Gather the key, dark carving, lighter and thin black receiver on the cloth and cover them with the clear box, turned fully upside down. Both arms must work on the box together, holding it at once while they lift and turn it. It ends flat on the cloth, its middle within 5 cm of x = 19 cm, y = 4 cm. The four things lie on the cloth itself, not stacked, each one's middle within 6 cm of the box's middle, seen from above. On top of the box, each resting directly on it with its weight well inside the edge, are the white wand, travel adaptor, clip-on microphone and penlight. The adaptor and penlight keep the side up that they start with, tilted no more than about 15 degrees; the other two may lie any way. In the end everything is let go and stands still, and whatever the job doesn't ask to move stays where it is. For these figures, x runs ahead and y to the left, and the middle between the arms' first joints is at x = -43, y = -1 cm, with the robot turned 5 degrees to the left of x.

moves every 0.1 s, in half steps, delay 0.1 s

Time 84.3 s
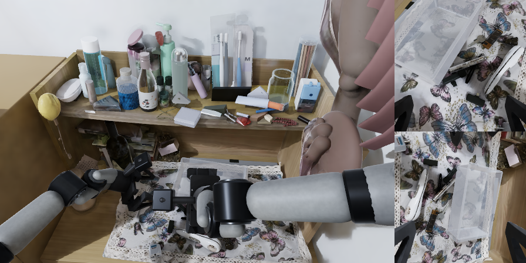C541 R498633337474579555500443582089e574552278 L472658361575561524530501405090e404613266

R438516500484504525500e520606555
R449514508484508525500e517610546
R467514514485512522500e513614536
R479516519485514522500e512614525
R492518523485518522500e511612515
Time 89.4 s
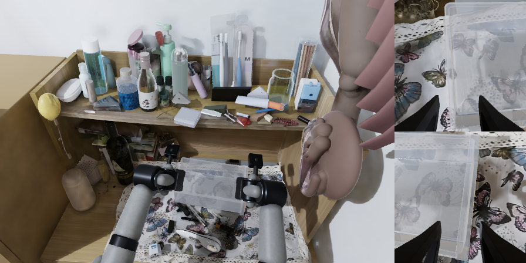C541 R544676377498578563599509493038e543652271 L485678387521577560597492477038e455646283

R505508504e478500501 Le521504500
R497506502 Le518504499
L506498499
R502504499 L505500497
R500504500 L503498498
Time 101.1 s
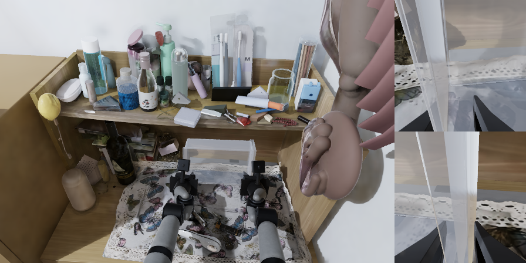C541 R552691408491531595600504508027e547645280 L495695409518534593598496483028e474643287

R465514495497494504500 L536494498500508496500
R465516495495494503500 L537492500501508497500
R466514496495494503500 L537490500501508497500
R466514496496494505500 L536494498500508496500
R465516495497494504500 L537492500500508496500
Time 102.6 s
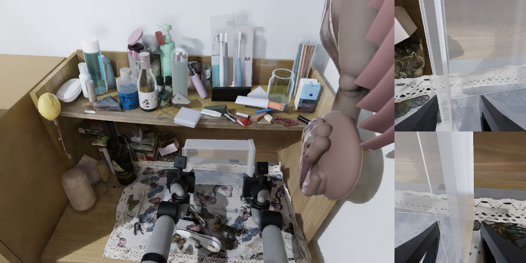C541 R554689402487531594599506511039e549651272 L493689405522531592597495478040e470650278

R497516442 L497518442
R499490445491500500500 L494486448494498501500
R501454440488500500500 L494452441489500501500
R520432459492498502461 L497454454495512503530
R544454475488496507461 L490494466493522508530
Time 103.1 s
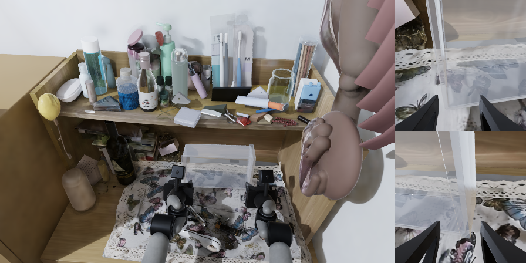C541 R553680388485536592599509513025e551658259 L493681391525534591597494475053e465658264

R547474482486496508476e541494500 L488522470492524509517
R544460489488494507500e545488507 L488510475493524508500
R543444492488492507500 L489502476495526507500
R547448494491494505500 L488504479495522507500
R522472499 L485504478494526510500
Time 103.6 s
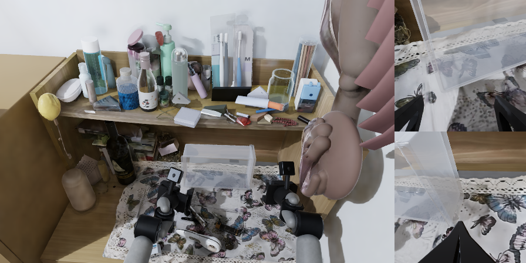C541 R566671384478545586597518515000e559657259 L491686384541542581589499455069e452658261

R502494499 L488500475494534510500
R496504497 L482500471493536513500
R496504497 L481502470494534515500
R496502497 L482504469493536513500
R496502497 L485504469493536513500
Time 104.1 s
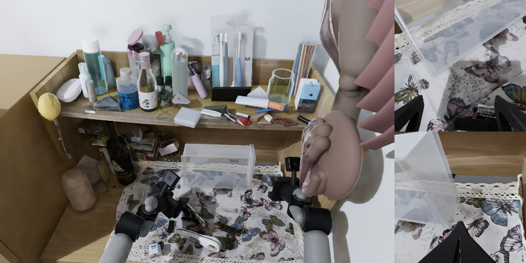C541 R566670385477545586597518516000e561656260 L489686377558550564573504432069e440654261

L486500471495536512500
L486502471495536512500
L489508467493538513500
L486510467493538513500e455456518
L482508469493536513500
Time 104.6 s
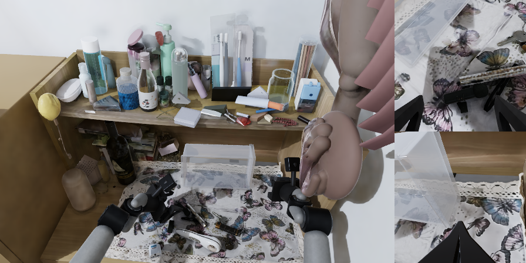C541 R566670384477546586597518516000e561656260 L486687369570559540546506411069e428645264

L481506470493536513500
L483506470493536513500
L485508469493536513500
L484508472495532512500
L485508477497528511500
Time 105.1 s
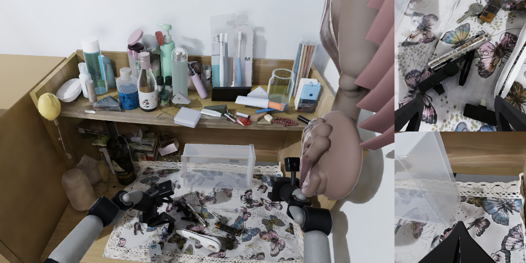C541 R566670384477546586597518516000e561656260 L483688361573567514515504401069e421637269

L486508480496522509500
L491506489497512506500
L493504492497510504500
L493506488497514504500
L492506486497514506500
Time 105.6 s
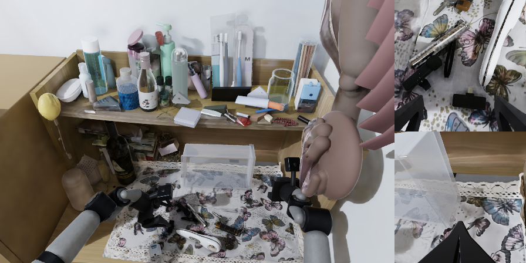C541 R566670384477546586597518516000e561656260 L481690357570571500498502400069e420633272

L495504487497514506500
L493504488498514505500
L493504492497510504500
L496504493499506503500
L496504497
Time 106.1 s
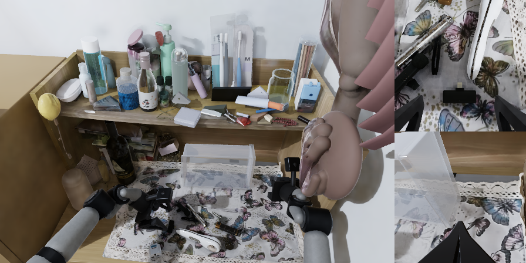C541 R566670384477546586597518516000e561656260 L480690355568573493489501401069e420632273

hold
hold
hold
L501506497
L502510499
L503514501
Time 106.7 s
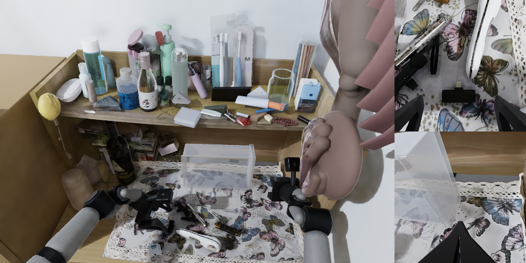C541 R566670384477546586597518516000e561656260 L480691355567574492488501401069e420632273

L503510501
L507508501
L507510501
L506514499
L506508499
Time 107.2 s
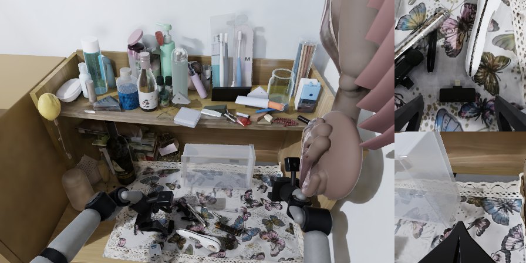C541 R566670384477546586597518516000e561656260 L480694354567574492488500401069e421633274

L505508502
L506510503
L505514502
L507508501
L505508502
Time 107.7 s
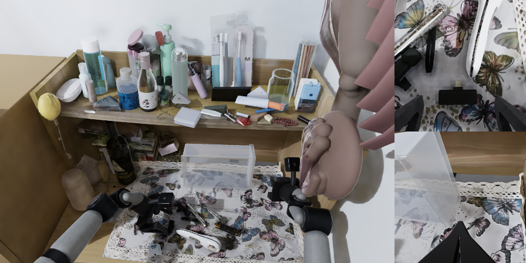C541 R566670384477546586597518516000e561656260 L480695355567574492487500401069e422634274

L505512502
L507514501
L507508501
L508508502
L505512502
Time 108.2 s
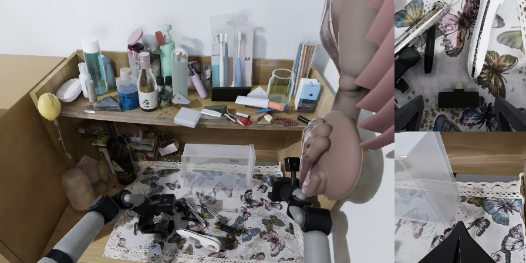C541 R566670384477546586597518516000e561656260 L481698355567574492487501401069e423635274

L505514502
L505508502
L504508500
L504508500
L504508500
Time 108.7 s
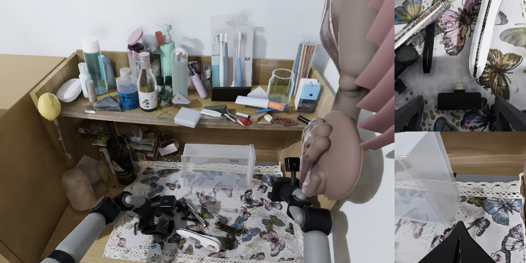C541 R566670384477546586597518516000e561656260 L481699355567574492487501401069e424635275

L506508499
L504510500
L504510500
L504510500
L504510500
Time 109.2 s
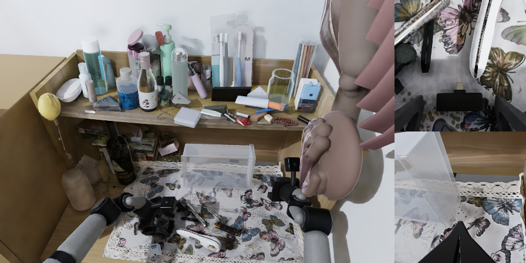C541 R566670384477546586597518516000e561656260 L482701355567574492487501401070e425636275

L500500500
L500500500500500500500
hold
hold
L501500502500500500461
L500500500500500500461
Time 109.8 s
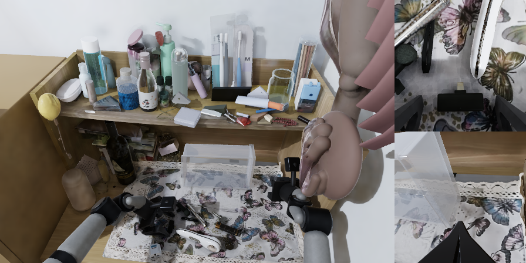C541 R566670384477546586597518516000e561656260 L482701355567574492487501401062e425636275

L500500500500500500476
L500500500500500500489
L500500500500500500489
L500500500500500500489
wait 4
L499478503
L497456504
L497440511499492498490
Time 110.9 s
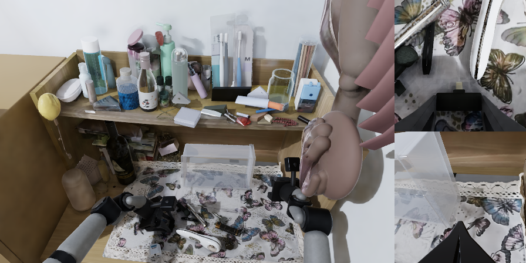C541 R566670384477546586597518516000e561656260 L482698355567574492487501401042e424635275

L496436521499484498490
L521458534502474499490
L549482541503468498490
L545492523501480497490
L552498519500482496490
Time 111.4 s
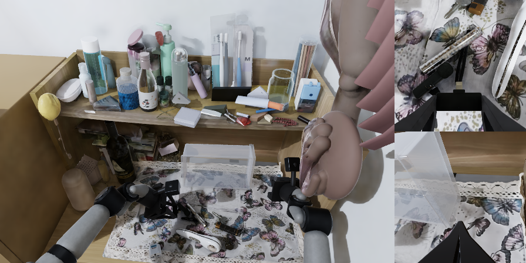C541 R566670384477546586597518516000e561656260 L487689362568573505505502400042e424634275

L551504533501470497490
L545502523500478496490
L554500518500480496490
L553502532499470498490
L548498521501480497490
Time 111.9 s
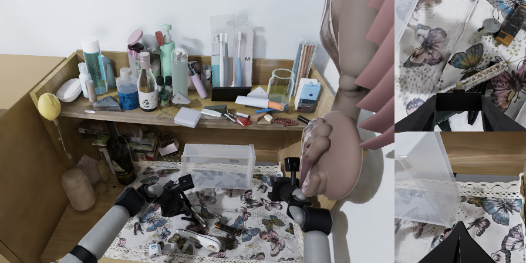C541 R566670384477546586597518516000e561656260 L497690369566572520527502404042e431639277

L553500521500480496490
L548510533499470498490
L542504522500480496490
L546510516500488496490
L536524523498484501490
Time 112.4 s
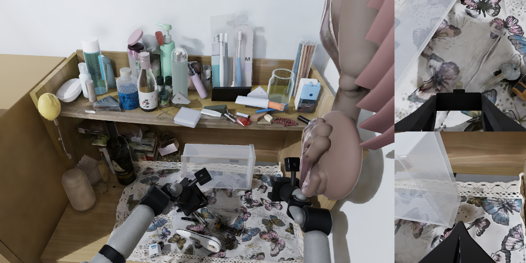C541 R566670384477546586597518516000e561656260 L510690375564570532543501410042e443644279

L540524521497486499490
L532508512499494498490
L519512510
L515518510
L518516511
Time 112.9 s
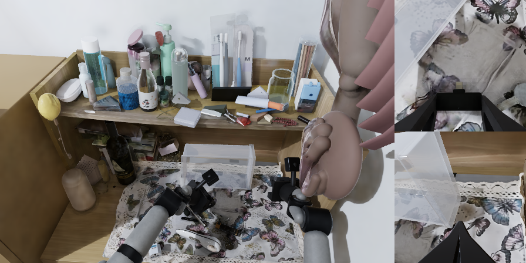C541 R566670384477546586597518516000e561656260 L516696378561571535550499414042e451645282

L516508512
L513502511
L509502508
L507504508
L507506508
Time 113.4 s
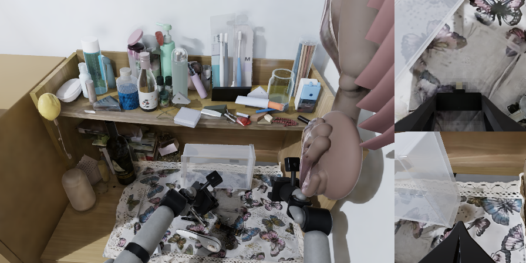C541 R566670384477546586597518516000e561656260 L519699379562571535550499413042e455644283

L508504509
L508502509
L502498508502498499514
L497498506502498499512
L497498506502498499508
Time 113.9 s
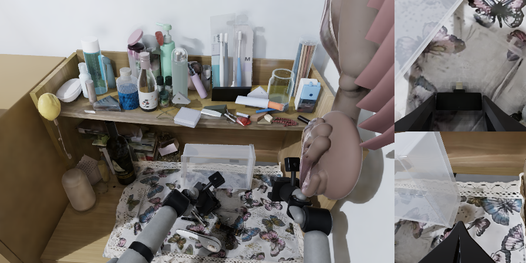C541 R566670384477546586597518516000e561656260 L521700380562570535550499413049e457644284

L497498504
L497498504
L496498505
L497498504
hold
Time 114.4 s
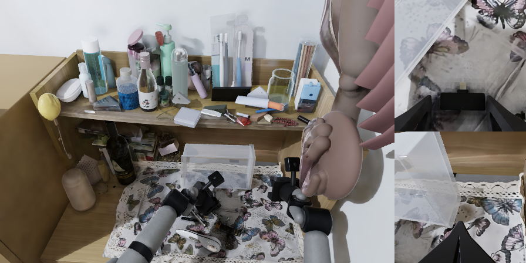C541 R566670384477546586597518516000e561656260 L521700381562570536550500414053e456644284

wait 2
L484482493
L470466483
L464450465497504504500
L470444446495508507500
L511460439492514511461
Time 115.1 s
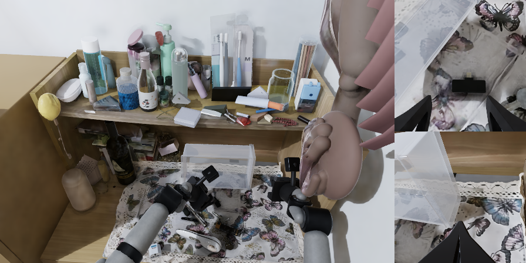C541 R566670384477546586597518516000e561656260 L515690378561570537550502414053e450644282

L540484445491518512461
L553490452491520512476
L548490459493516513500
L547488469497514511500
L546496467495514507500
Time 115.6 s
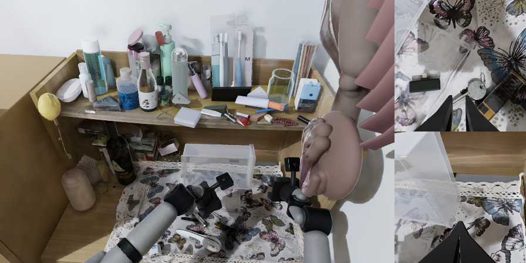C541 R566670384477546586597518516000e561656260 L525686365557579524537501407013e447641284

L533500472495512507500
L514504485497506506500
L509512492
L506522494
L507524492
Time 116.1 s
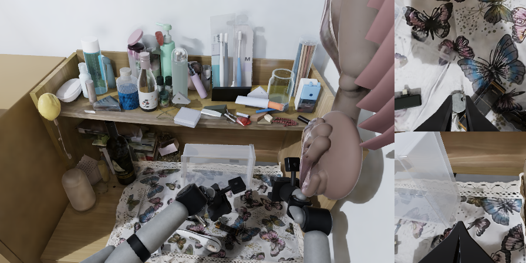C541 R566670384477546586597518516000e561656260 L529688362555581520533501406013e450639286

L510516494
L508518493
L508516493
L508516493
L509516495
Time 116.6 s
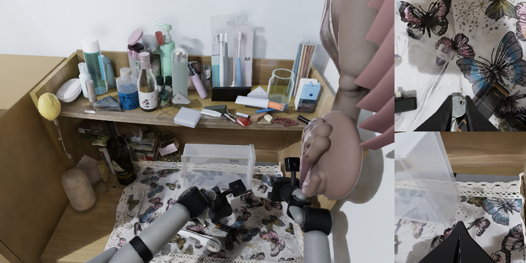C541 R566670384477546586597518516000e561656260 L530690362555581520533501405013e451640286

L506514494
L506508494
L504504495
L504502495
L504504495
L503504494
L503502496
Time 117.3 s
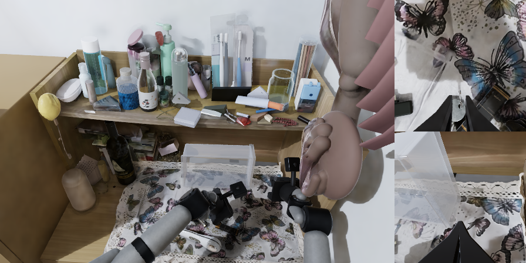C541 R566670384477546586597518516000e561656260 L531692362555581519532501405013e452640286

hold
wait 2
L503510501
L505518502
L504524500
L503518501
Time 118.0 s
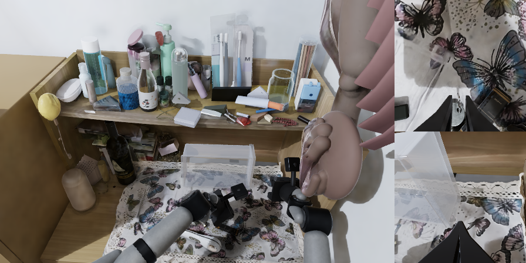C541 R566670384477546586597518516000e561656260 L532695362555581519532501405013e453641285

L504512503
L504510503
L502512503
L501514502
L499510503
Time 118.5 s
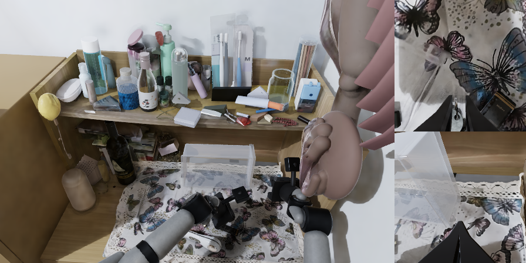C541 R566670384477546586597518516000e561656260 L533698362555581519531501405013e455641285

L499504503500500500488
L499500503500500500488
hold
hold
hold
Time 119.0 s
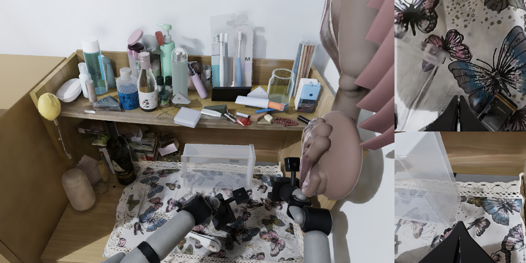C541 R566670384477546586597518516000e561656260 L534699362555581519531501405002e455641285

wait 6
L496480500
L496456500
L492436509501496497499
L490428519503490494499
L495456544506478490499
L506488563507472487499
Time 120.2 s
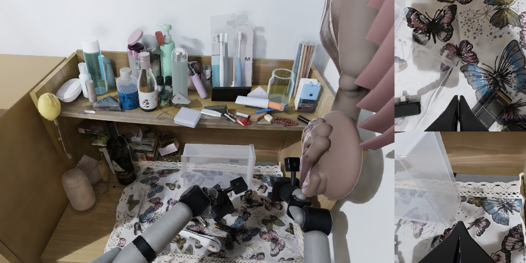C541 R566670384477546586597518516000e561656260 L531688366556580524538502407002e454641286

L515502535502482492499
L522502531503484489499
L519496558508474486499
L512496542506482490499
L526506526503490494499
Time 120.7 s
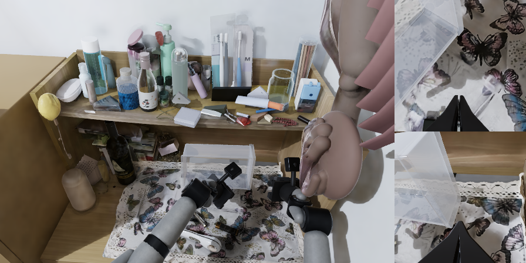C541 R566670384477546586597518516000e561656260 L532688381556573540558501418002e465642287

L530514536503490494499
L529514539503488494499
L519500521503494496499
L520494516
L519502517
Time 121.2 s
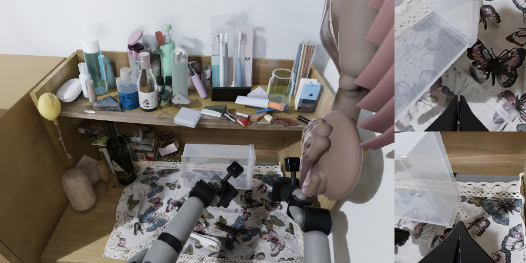C541 R566670384477546586597518516000e561656260 L536693386555571544563499422002e472640289

L518508515
L516504512
L514496513
L513494511
L511496512
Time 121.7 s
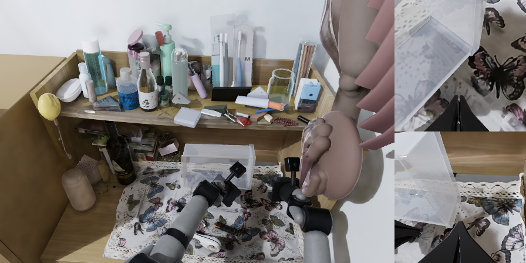C541 R566670384477546586597518516000e561656260 L539696388555571544563499422002e476636291

L510498510
L510498510
L511500508
L507498505502500499514
L505496504502500499512
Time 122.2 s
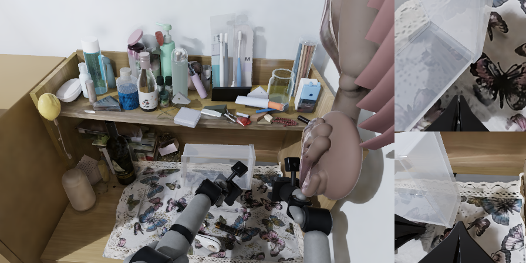C541 R566670384477546586597518516000e561656260 L541697390556570544563500422005e479633293

L502494503502500499509
L501496502
L503494501
L504492503
L502494503
